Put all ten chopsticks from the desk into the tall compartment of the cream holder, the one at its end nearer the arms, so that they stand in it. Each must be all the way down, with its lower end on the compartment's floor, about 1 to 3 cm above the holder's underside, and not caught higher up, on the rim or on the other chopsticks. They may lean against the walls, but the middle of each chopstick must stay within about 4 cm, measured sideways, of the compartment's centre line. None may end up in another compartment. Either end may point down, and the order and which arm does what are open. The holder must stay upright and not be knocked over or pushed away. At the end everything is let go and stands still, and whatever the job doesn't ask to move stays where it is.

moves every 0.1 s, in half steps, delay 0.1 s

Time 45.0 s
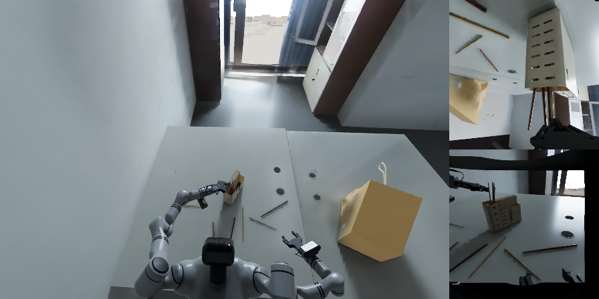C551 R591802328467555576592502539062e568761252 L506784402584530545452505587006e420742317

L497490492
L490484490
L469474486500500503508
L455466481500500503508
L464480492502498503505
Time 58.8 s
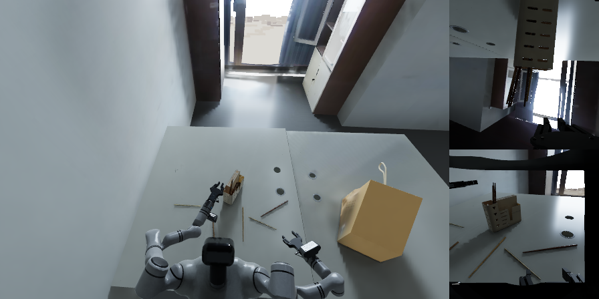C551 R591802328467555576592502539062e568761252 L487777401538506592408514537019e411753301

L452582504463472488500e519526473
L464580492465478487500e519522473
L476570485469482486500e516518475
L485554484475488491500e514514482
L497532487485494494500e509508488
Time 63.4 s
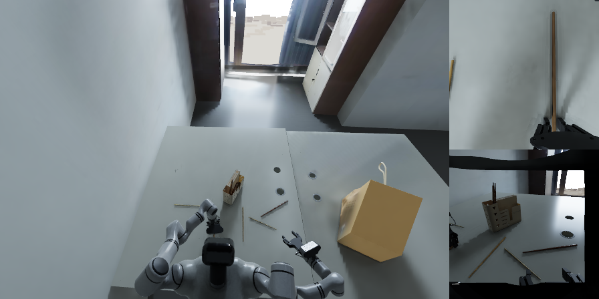C551 R591802328467555576592502539062e568761252 L477840350500600500401500489016e439748313

L498506504500500500491
L497506502
L496504501501500502491e490490510
L494502499501500502493e487488513
L494462499500500500494
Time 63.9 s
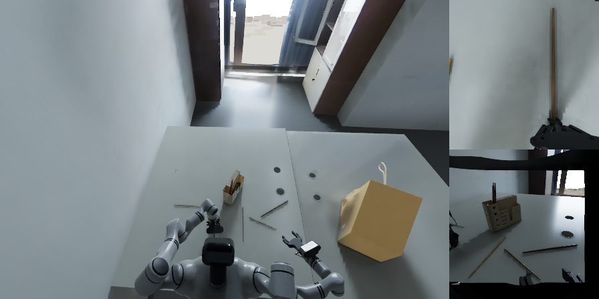C551 R591802328467555576592502539062e568761252 L477841351500600500401500490006e439746315

L494422499500500500494
L492444506500498500494
L490484507
L495498504
hold
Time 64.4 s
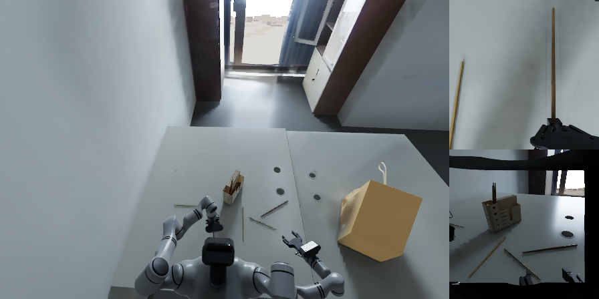C551 R591802328467555576592502539062e568761252 L476831351500600500401500489006e435744318

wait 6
L495494516507502502494e500496503
L482474559523504510494e496486511
L471440616545506519494e497472522
L474396664567508522494e496458531
L491348689583512519494e495444536
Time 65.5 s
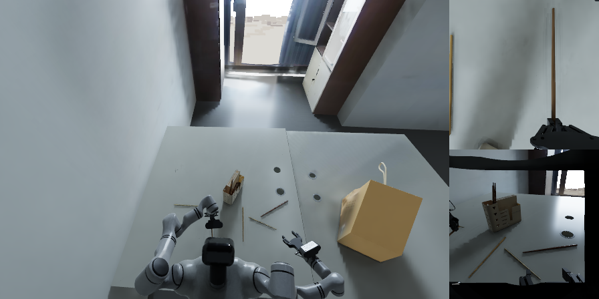C551 R591802328467555576592502539062e568761252 L471819372489595529401492490006e434738321

L520302687592516515494e496434538
L553264664596522507494e498428537
L584248619594530498494e497424532
L602254570585534490494e498424527
L607282524571536488494e499430521
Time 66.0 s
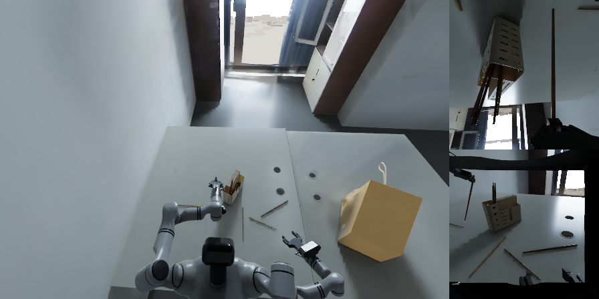C551 R591802328467555576592502539062e568761252 L484767406498548588400493501006e434724329

L598320493557536489494e501440514
L577370476540530490494e499452508
L545424480522518493494e501470504
L518470491509508498494e501488502
L503494498
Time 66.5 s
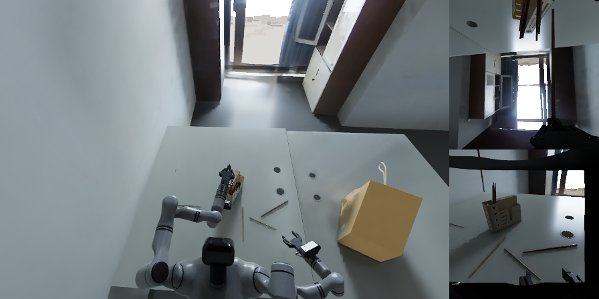C551 R591802328467555576592502539062e568761252 L503732404523510597403498524006e434712332

hold
hold
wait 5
L503532500
L506562501
L506564498
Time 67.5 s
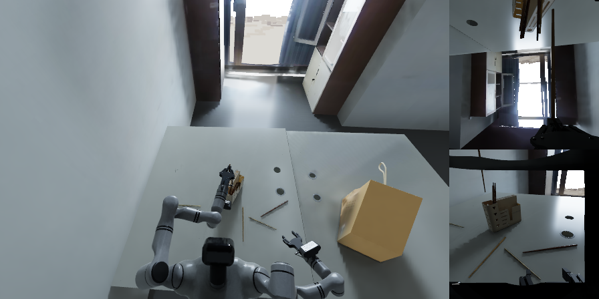C551 R591802328467555576592502539062e568761252 L504738405523510597403497524006e434714331

L508560497
L507566500
L508564497
L502560493
L494566492
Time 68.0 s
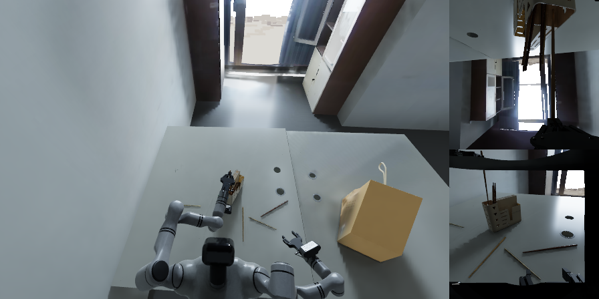C551 R591802328467555576592502539062e568761252 L504753404524509597403498524006e436724329

L494554492e494552479
L501554494e499554476
L500568497
L504556495
L506550495
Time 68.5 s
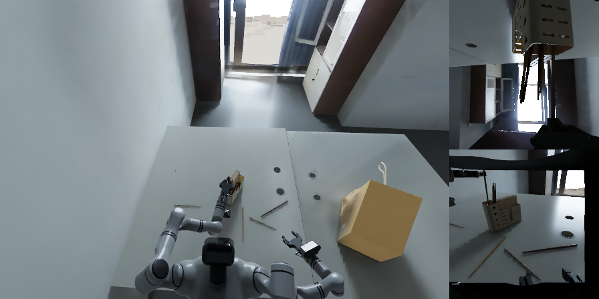C551 R591802328467555576592502539062e568761252 L503768403524510597403498524006e436735323

L503562500e513550467
L502556496e507548467
L504542492
L505534496
L503530498
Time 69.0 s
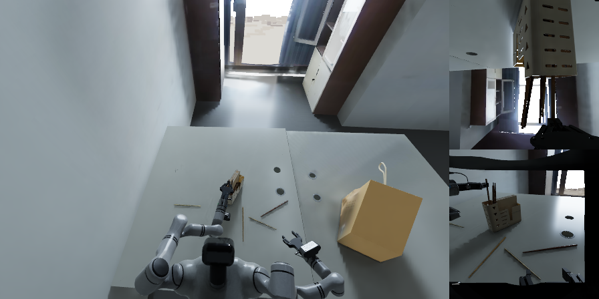C551 R591802328467555576592502539062e568761252 L503779404523510597403498524006e438743318

L505522496
L503512498501500502514e501520482
L502504496500500503505e495520484
L497498487
L497490482
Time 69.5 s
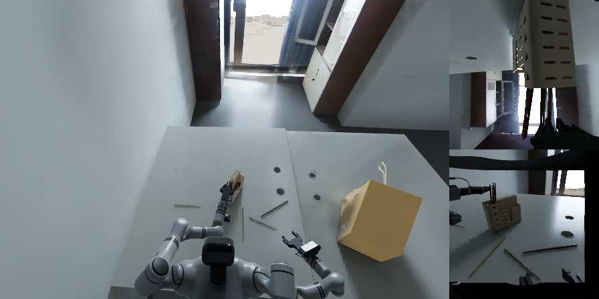C551 R591802328467555576592502539062e568761252 L504781402524511596403497525012e438746315

L488476471502498499508
L484468457500498500508
L488482474500498500506
L489496499
L494500502
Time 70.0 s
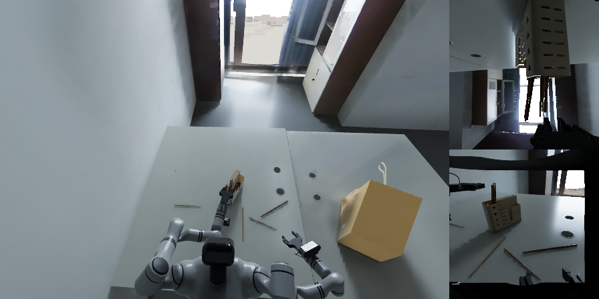C551 R591802328467555576592502539062e568761252 L502777396524510597403497524019e434746315

hold
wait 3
L504492505503504500500e495496504
L516474511510514507500e485488509
L531450517521526514500e471478518
L543434517530538522500e460466526
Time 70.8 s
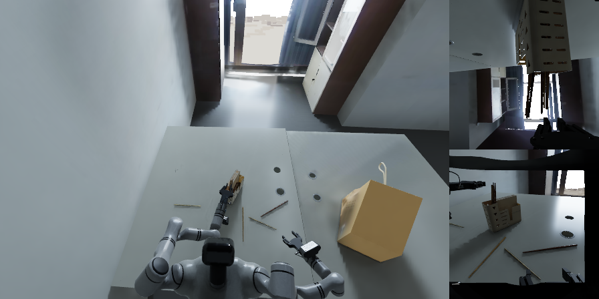C551 R591802328467555576592502539062e568761252 L505772397533504594406490533019e430743317

L548436506534546532500e451456528
L545454493536550540500e444446528
L532482483535550552500e441440525
L510514480532546561500e440434521
L483540481527540565500e444432515
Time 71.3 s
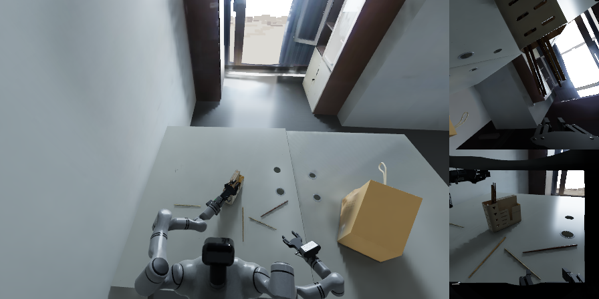C551 R591802328467555576592502539062e568761252 L516765394571501571442444559019e417731323

L462554486522532564500e449436509
L446556496518522557500e458444504
L446548501511516544500e471456502
L464528502505510526500e483472501
L484506505506504511500e493488500
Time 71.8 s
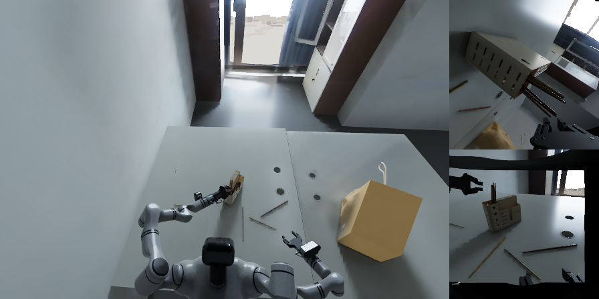C551 R591802328467555576592502539062e568761252 L506778391578525557482421559019e408720325

hold
hold
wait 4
L503504498500500503500e500500500
L503518490502504509500e500502500
L506536478499510516500e502504499
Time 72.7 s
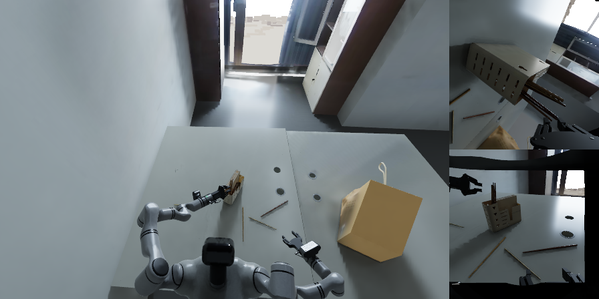C551 R591802328467555576592502539062e568761252 L505779391577528557488419557019e407719325

L504558469502514526500e503504500
L498574464503518533500e504506499
L490588457503520540500e504508499
L478594459508524547500e504510499
L466602453505524549500e504510499
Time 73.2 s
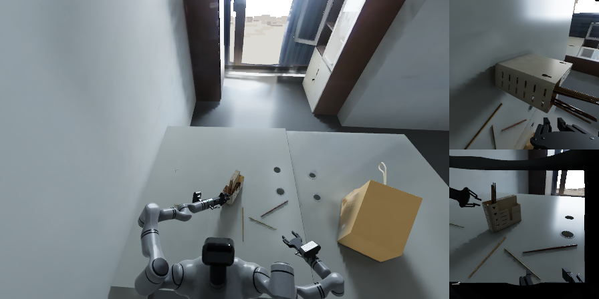C551 R591802328467555576592502539062e568761252 L503797383574549546522418552019e408720325

L448604459509528554500e504510499
L433600466507526555500e506508501
L420590478514530560500e503514498
L409584479508522557500e506512498
L396574489509524558500e507510500
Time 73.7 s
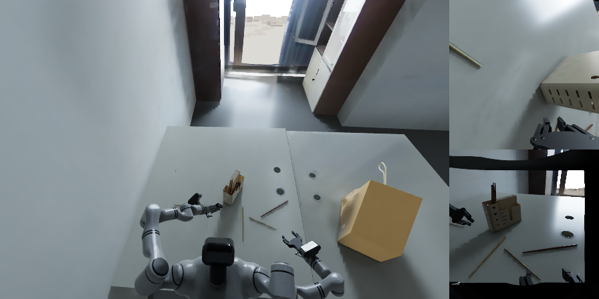C551 R591802328467555576592502539062e568761252 L483824375547581536576442531019e409722324

L393558499510524555500e506510498
L394542506510520553500e504510499
L399528510508518550500e504510499
L409516512507516545500e504510499
L419510512506510538500e504508499
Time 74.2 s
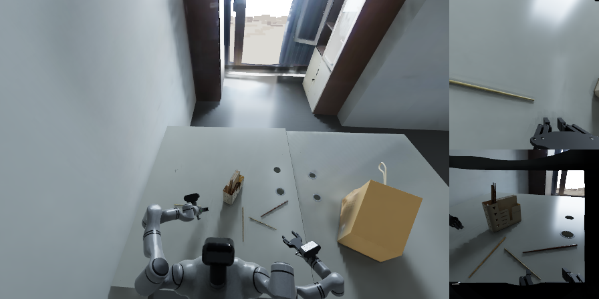C551 R591802328467555576592502539062e568761252 L458833377515591538597479511019e410724324

L433504508505508529500e502506499
L452500507503506520500e502504499
L472500504501502512500e502504499
L490500500e502504499
L500502497
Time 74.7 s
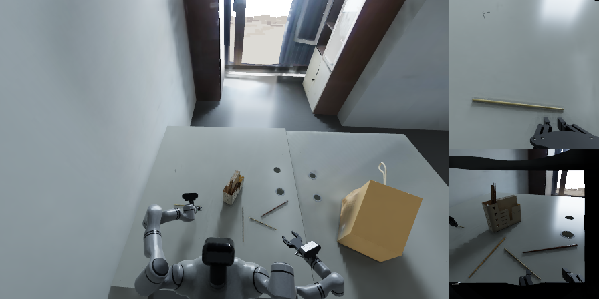C551 R591802328467555576592502539062e568761252 L445833379498591541600500505019e411725324

L502504496
L502504496
L502502496
L502502496
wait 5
L499504526
L499510554
L501508567
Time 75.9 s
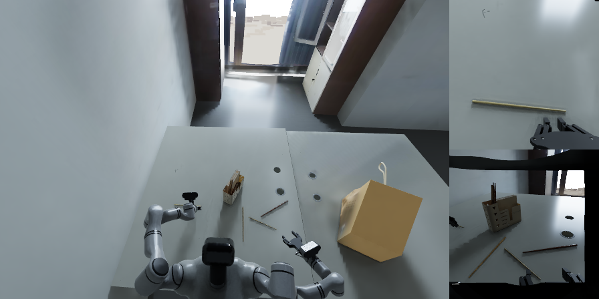C551 R591802328467555576592502539062e568761252 L444835382497591540600501505019e413726324

L509510561e544532499
L510516535e532534493
L504528499
L504522492
L503510500
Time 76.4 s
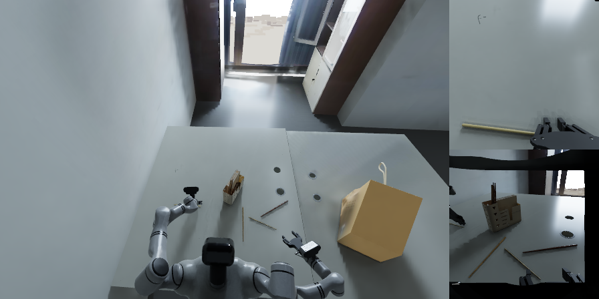C551 R591802328467555576592502539062e568761252 L445839392498591541600500505019e419731324

L498504481
L496502462
L488500464
L482500473
L485500477e475512484
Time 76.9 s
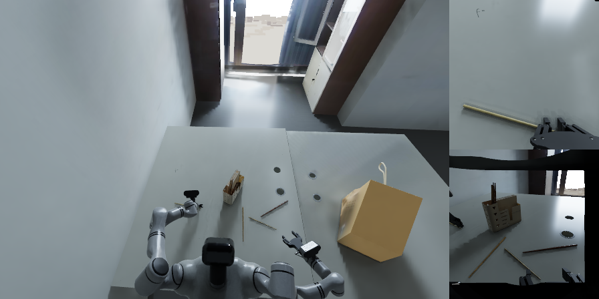C551 R591802328467555576592502539062e568761252 L446839385499591541600499505019e415731323

L486500478e475514484
L485502477
L485500477
L483500478
L480500480
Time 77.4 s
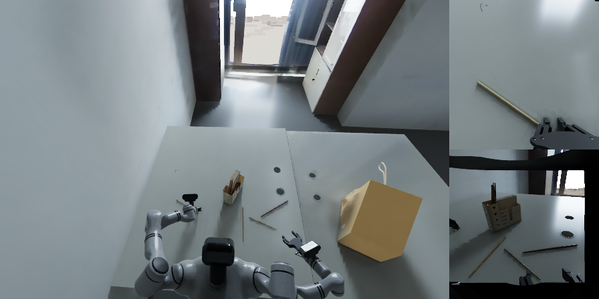C551 R591802328467555576592502539062e568761252 L444839379499591541600499505019e410733320

L479500479
L479500479
L479500479
L477500480
L485480494e481494492
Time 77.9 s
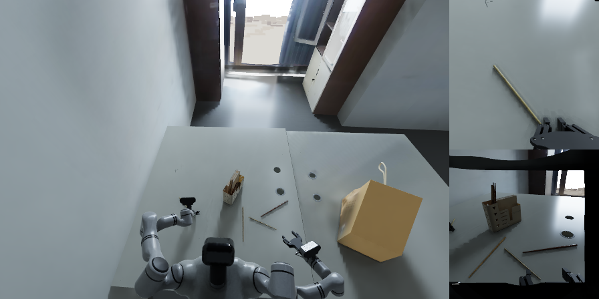C551 R591802328467555576592502539062e568761252 L441839373499591541600499505019e405732318

L495458509e487482503
L499468511
L495488506
L497498502
hold
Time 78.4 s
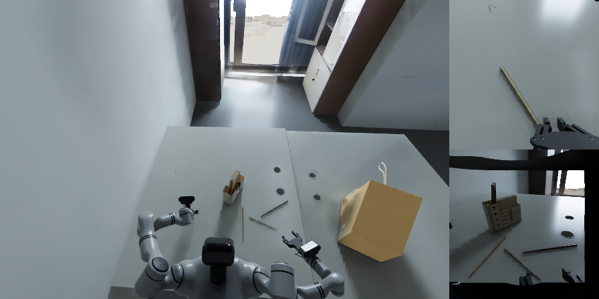C551 R591802328467555576592502539062e568761252 L441834374498591541600499505019e404732317

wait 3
L502498499500498500500e503504500
L512498496499490498500e511520494
L529500488496478495500e521540489
L535506470492468493500e531556481
L529506455487460493500e538562474
L521508441484454492500e541564468
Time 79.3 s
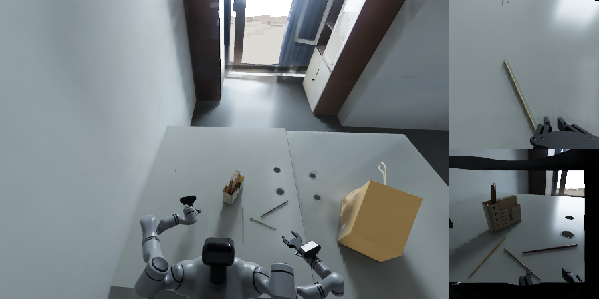C551 R591802328467555576592502539062e568761252 L444832372494593537597497524019e408738315

L514512429480454493500e544560466
L510514421478458494500e543550467
L508512428479466496500e535538473
L505510451485480497500e524524482
L503506478494492499500e508510491
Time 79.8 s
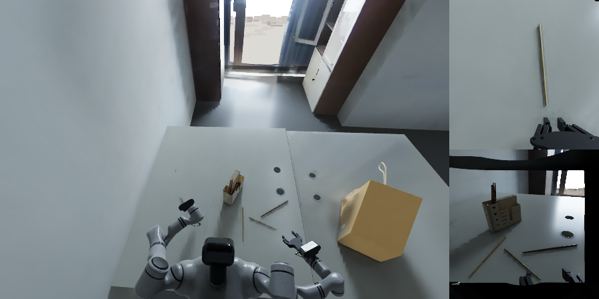C551 R591802328467555576592502539062e568761252 L446834357488597519582499558019e417750308

L501504492
L503502498
L504502499
L503500498
hold
hold
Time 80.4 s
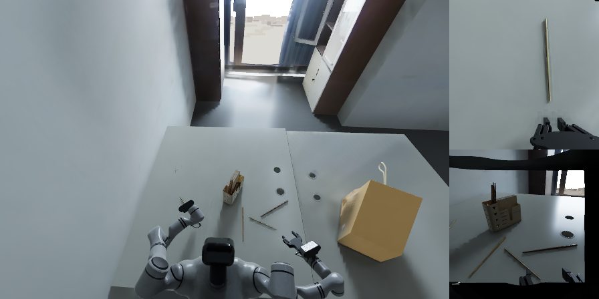C551 R591802328467555576592502539062e568761252 L446834355487598517580500559019e418751307

hold
L484508522
L465514547
L464506548
L467506548
L466510551
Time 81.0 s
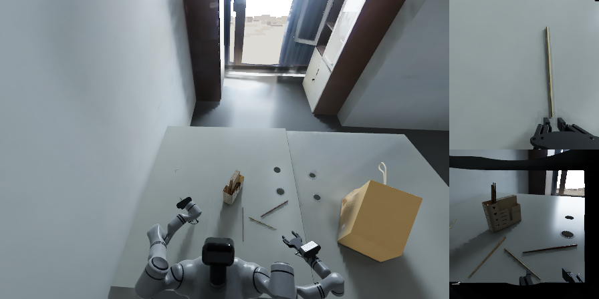C551 R591802328467555576592502539062e568761252 L440837363487598516581501559019e417749310

L465506550
L484506528
L496508511
L502508503500500497492
L504508502499500498492
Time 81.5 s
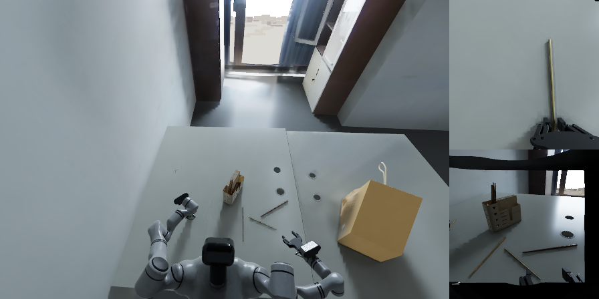C551 R591802328467555576592502539062e568761252 L436839369487598517580500559018e418747313

L500508500500500500491
L503506500500500500495
L502506499500500500490
L504504499500500497494
L503474498
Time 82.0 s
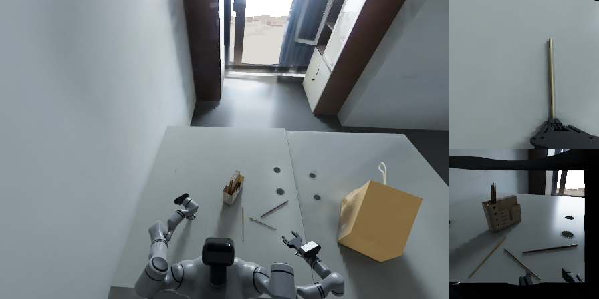C551 R591802328467555576592502539062e568761252 L435840370487598517581501559003e419747313

L502446499
L494458505
L492486503
hold
hold
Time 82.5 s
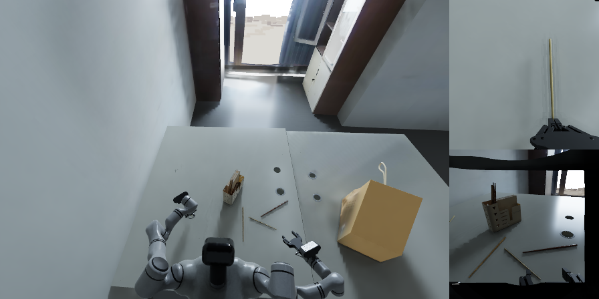C551 R591802328467555576592502539062e568761252 L436834369488598517580500559003e417745313

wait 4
L505498504e504500502
L520490510502494493498e507500502
L542482518505488486498e511500504
L562470525506482478498e516500508
L584458531505478471498e522500509
L596446537507474467498e526498511
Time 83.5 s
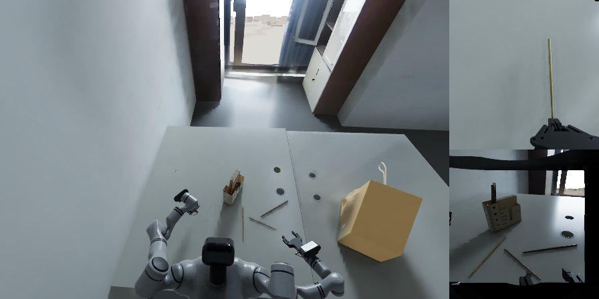C551 R591802328467555576592502539062e568761252 L447827375501598520570485570003e419745314

L606436540507472460498e529498508
L612424540506470455498e532498508
L613412539502468453498e536496510
L616400539500468447498e539496511
L611392536497468444498e539496508
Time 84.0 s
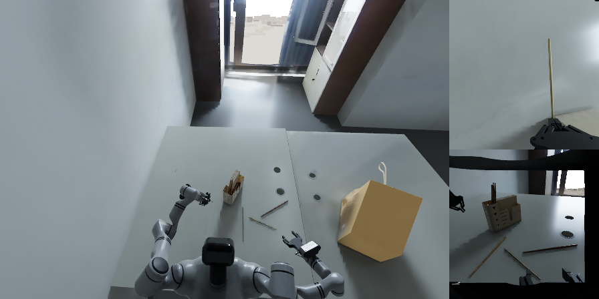C551 R591802328467555576592502539062e568761252 L475804388533589530532459585003e427744317

L602390530493468445498e540496507
L594386527490470445498e540494507
L585382523488472441498e541496504
L572386518486474443498e540496502
L561392514484476447498e536496500
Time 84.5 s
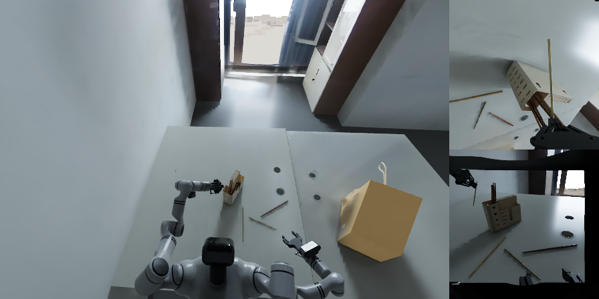C551 R591802328467555576592502539062e568761252 L497773396566565538482464592003e436743318

L549400511483478448498e536496500
L537408509482482451498e534496499
L529422505481486456498e530496500
L522432503485488461498e526496498
L517444502486490465498e523498497
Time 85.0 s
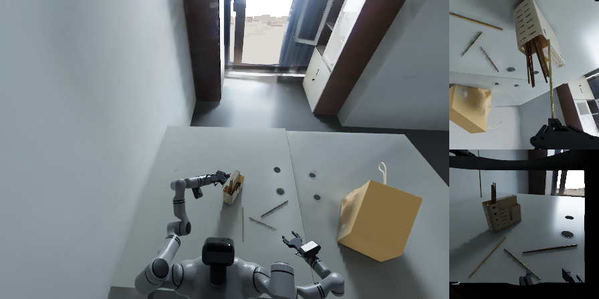C551 R591802328467555576592502539062e568761252 L504749400581539544455493589002e444741318

L513458500486494473498e519496498
L509470498491496482498e513496500
L508486497494498489498e509500498
L506498498e504500499
L503502498
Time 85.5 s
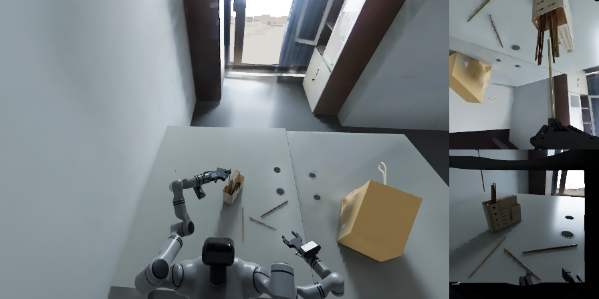C551 R591802328467555576592502539062e568761252 L505741400585529545452506587002e447741318

L503504498
L503502498
L503502498
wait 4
L502526503
L505552506
L503568508
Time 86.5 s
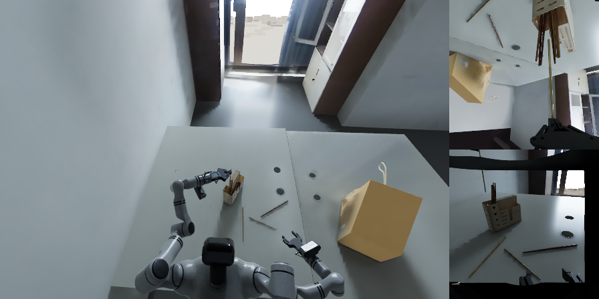C551 R591802328467555576592502539062e568761252 L506745401585529544452505588003e447742317

L503564508
L498568501
L495572494e481526482
L494570492e478524481
L492570499
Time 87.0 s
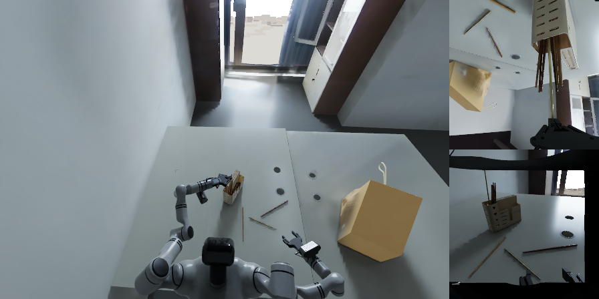C551 R591802328467555576592502539062e568761252 L507761401585529544452506588003e446747314

L496574501
L497568500
L496566501
L494568502
L492566503
